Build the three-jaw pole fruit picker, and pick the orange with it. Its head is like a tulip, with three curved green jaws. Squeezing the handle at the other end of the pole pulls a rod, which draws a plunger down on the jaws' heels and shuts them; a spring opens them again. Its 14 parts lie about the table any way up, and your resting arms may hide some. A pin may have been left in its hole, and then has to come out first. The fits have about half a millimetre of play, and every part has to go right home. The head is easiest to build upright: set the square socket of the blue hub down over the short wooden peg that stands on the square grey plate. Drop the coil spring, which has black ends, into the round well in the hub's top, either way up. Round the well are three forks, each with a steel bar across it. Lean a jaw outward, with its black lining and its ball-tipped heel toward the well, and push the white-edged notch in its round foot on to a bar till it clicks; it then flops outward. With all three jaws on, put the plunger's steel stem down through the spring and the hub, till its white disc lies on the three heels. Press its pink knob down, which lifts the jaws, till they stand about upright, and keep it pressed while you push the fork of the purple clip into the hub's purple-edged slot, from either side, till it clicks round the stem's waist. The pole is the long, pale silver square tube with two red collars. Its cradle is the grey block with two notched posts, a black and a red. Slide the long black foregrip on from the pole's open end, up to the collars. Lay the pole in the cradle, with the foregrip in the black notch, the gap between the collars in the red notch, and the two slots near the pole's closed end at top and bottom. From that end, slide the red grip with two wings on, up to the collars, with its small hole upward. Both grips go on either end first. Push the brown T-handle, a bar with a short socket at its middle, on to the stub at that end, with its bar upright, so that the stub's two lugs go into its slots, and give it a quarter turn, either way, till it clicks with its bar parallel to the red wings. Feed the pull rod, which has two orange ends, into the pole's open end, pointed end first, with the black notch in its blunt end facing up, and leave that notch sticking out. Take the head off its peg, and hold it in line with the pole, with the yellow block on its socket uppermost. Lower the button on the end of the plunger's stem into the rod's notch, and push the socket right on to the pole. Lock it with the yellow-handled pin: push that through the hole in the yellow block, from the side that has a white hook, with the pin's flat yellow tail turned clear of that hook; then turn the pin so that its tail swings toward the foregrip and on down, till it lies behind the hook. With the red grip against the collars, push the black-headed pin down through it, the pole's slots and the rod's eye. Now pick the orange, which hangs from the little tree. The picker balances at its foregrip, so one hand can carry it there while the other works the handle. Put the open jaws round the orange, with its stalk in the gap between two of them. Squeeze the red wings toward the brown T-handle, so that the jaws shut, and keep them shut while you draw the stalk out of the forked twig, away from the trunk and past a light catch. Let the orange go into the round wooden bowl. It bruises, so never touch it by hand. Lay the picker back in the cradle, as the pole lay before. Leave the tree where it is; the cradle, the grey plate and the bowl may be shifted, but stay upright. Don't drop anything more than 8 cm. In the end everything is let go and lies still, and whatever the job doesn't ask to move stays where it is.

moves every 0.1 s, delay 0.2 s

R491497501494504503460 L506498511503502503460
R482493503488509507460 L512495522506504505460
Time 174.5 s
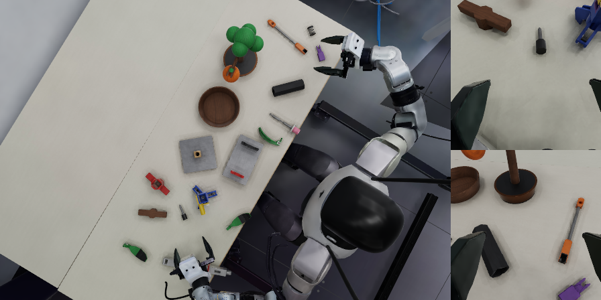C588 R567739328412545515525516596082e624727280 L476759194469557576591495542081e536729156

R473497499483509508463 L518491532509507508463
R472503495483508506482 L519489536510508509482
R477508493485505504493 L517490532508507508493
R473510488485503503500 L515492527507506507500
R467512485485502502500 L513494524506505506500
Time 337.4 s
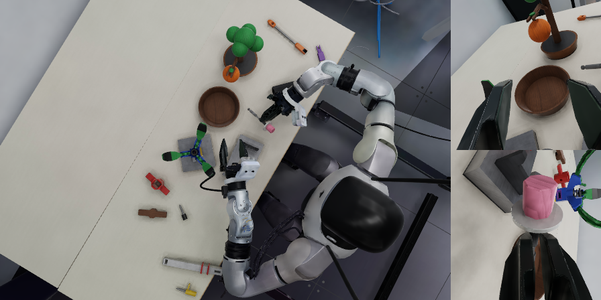C588 R528753283431547445443418502007e599723298 L509735270492520598591541500043e510723177

R481495503489509500493 L511523514504502506500
R479495505488510499493 L507512506502502504500
R475495505487511499493 L505503501
R480496504490508500493 L506499501
R482498505491509500493 L506500501
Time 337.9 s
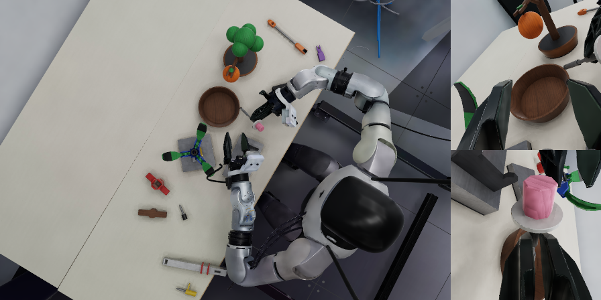C588 R519751283423537448444421526007e595726297 L511744274491514599588548501043e512730181

R482498504490508500493 L506500501
R480496503489509500493 L505499501
R487497504494506500493 L503499501
R489498503495505500493 L503499500
R488497501496504501493
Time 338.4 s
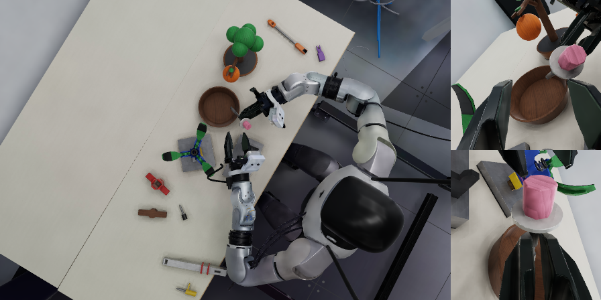C588 R512751284418531452447427543007e591729296 L512744274492514599588548500043e512730181

R488498501495504501493
R489498502496504501493
R489498502495504501493
R489498502496504501493
R491498502496503501493
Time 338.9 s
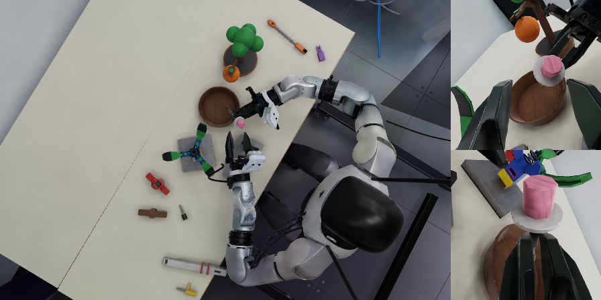C588 R508751285415528455450430552007e589731294 L513743274493514599588548500043e512730181

R494498501
R496497501
R497496500
R497496500
R497496499
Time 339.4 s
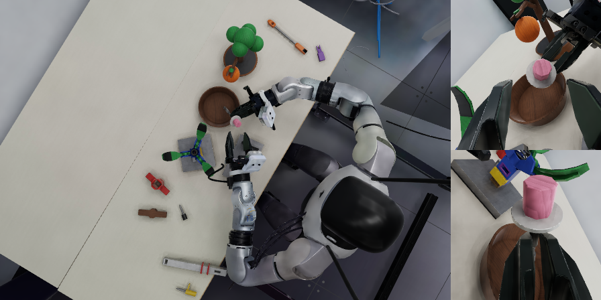C588 R506752285413526457452433557007e588732294 L513743274493514599588548500043e512730181

R497496499
R499497499
R499498499
hold
hold
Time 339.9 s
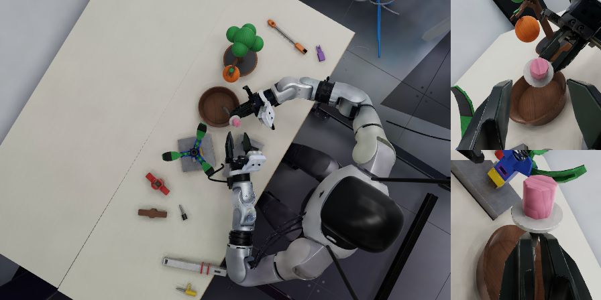C588 R506751285413525457452433556007e587732294 L513743274493514599588548500043e512730181

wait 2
L499501506
L499502511
L497503514500500499500
L497504512
L497503510
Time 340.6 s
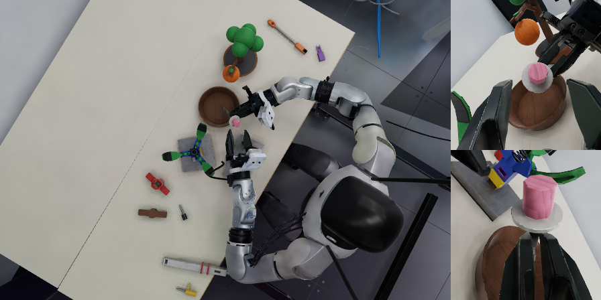C588 R506751285413525457453432556007e587732294 L513743277493513599588547500043e512731183

L498502508
L499501508
L499502509
L499502509
L498502508
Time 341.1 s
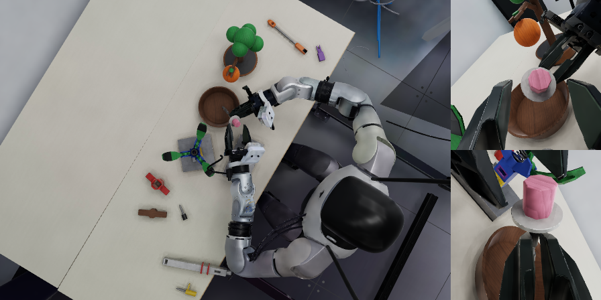C588 R506751285413525457453432556007e587732294 L512744281493513599588547500043e511732187

L498501505
L499500503
L499500501500500500465
L500499501500500500465
L500499501500500500479
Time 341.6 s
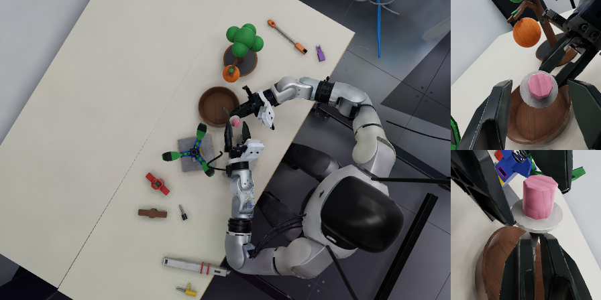C588 R506751285413525457453432556007e587732294 L512745282493513599588547500036e511733189

L500499502500500500490
L500499501500500500490
L500499501500500500490
hold
hold
